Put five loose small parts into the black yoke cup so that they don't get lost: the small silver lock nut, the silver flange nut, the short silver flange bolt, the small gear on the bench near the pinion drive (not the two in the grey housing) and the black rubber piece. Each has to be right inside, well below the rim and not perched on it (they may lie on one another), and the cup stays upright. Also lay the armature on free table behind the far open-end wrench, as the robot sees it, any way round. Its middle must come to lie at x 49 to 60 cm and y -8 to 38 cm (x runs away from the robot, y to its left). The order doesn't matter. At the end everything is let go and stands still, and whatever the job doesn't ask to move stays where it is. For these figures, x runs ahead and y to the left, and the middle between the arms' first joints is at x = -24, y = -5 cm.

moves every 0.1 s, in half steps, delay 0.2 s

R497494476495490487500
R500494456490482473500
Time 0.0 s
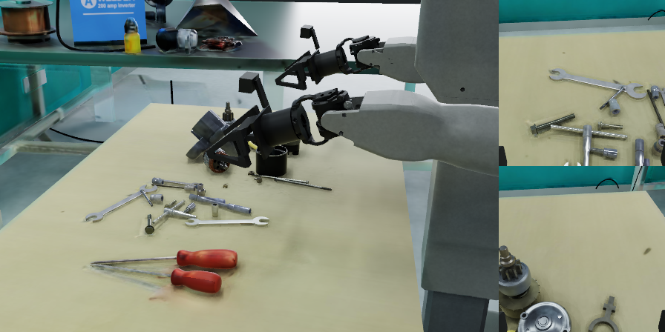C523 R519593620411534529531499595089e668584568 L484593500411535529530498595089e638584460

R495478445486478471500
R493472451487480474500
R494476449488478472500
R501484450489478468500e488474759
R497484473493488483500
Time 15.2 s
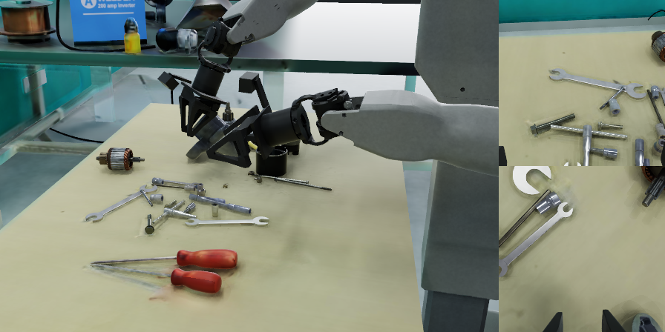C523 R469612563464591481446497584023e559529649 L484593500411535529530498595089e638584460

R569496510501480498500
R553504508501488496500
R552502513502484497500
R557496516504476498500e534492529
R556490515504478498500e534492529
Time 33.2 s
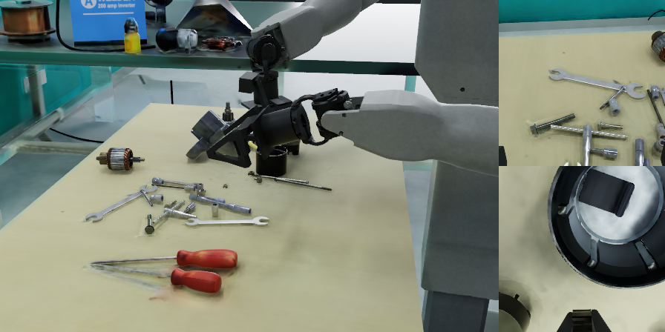C523 R508615579505600497406504465010e581544655 L484593500411535529530498595089e638584460

R520500441
R515502454
R507502466499496502500
R504504473
R506508475
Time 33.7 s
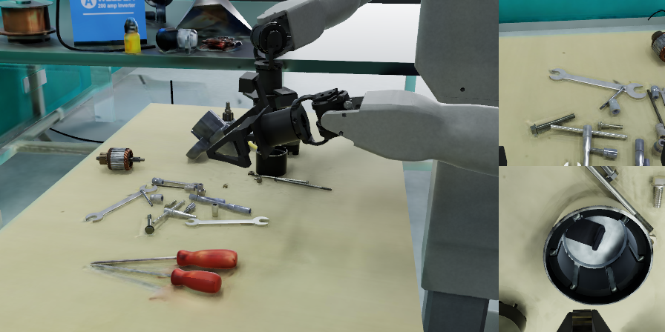C523 R511614569504600496408502462010e578544654 L484593500411535529530498595089e638584460

R506508475497498500500
R506508477
R504506483
R503504485
R503504485500498503500
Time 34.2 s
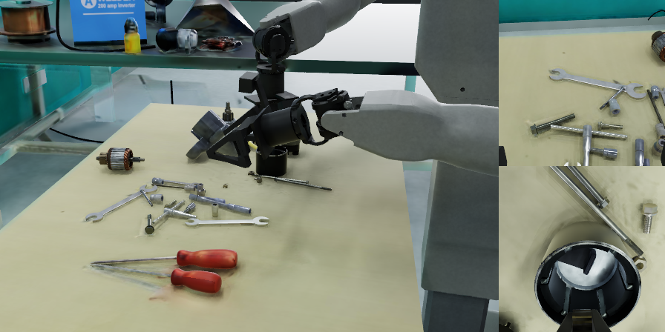C523 R512616564503600495408501461010e576546651 L484593500411535529530498595089e638584460

R503506485
R503504490
R502500494
hold
hold
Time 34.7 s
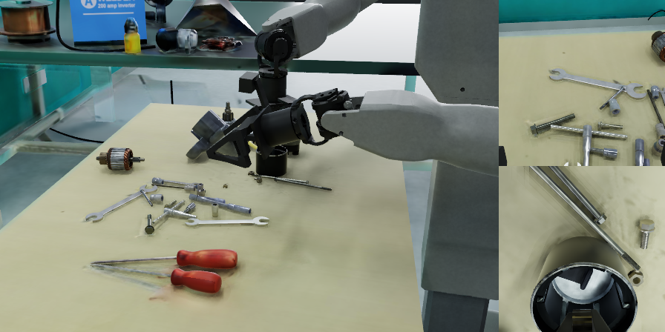C523 R512617562502600496408500460010e576547650 L484593500411535529530498595089e638584460

hold
R492522511
R488546521
R492554519
R501548508
R505524496500498497507
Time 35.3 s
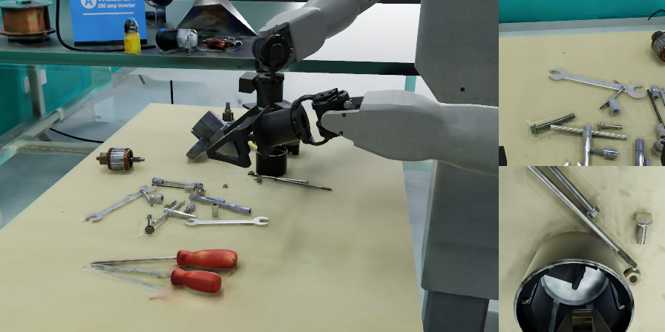C523 R510623565502600496408500461010e576548649 L484593500411535529530498595089e638584460

R502506494498498499507
R500474497500500500506
R501452498
R496432482511498505507
R484428467521498512507
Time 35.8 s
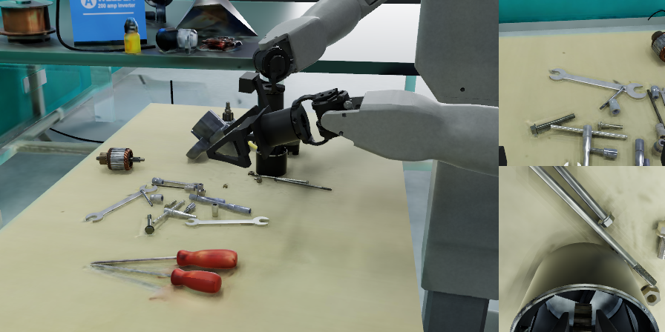C523 R512623563503600496408501460016e575549647 L484593500411535529530498595089e638584460

R478454445522496513500
R481478416516494509500
R483494417514496508500
R493500451509498504500
R492514473511498505500
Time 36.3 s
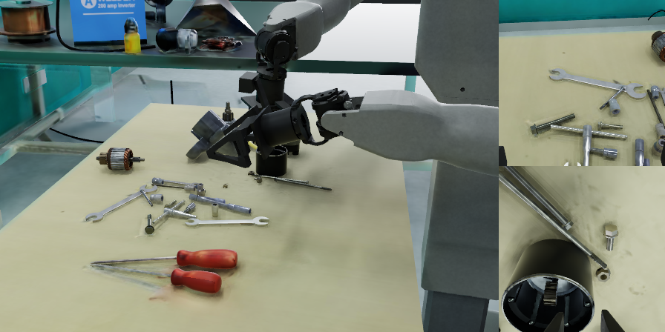C523 R508614552494599513409500459021e563545641 L484593500411535529530498595089e638584460

R491530489514500505500
R485534490515500506500e489520463
R491524481511498505500e495526465
R499520480508498503500
R507516490
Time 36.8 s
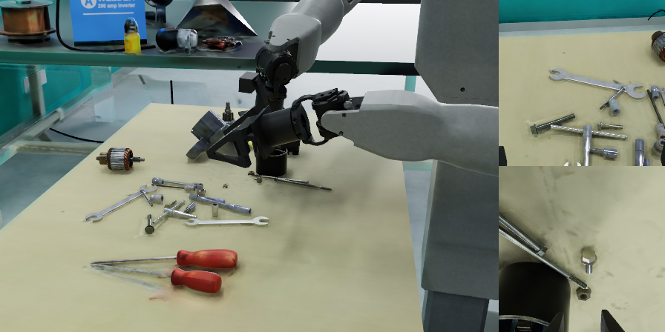C523 R504619548488596523409499458022e557547632 L484593500411535529530498595089e638584460

R500512500
R498512503e516522494
R497516505e521526495
R507522505
R510524507
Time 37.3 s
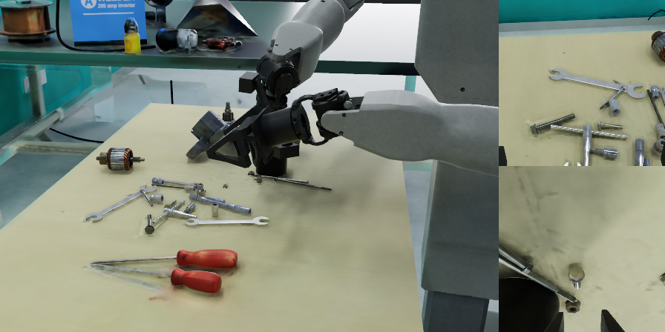C523 R503622546486596525409498458022e558551628 L484593500411535529530498595089e638584460

R504512505
R500504503
Re508508499
Re508508499
R502504501
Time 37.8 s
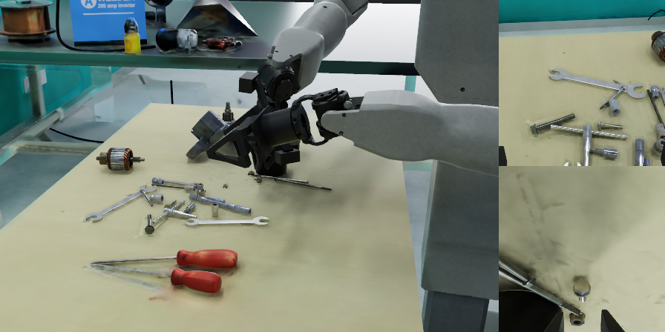C523 R505624546488596525409500458022e560553627 L484593500411535529530498595089e638584460

hold
hold
hold
hold
hold
hold
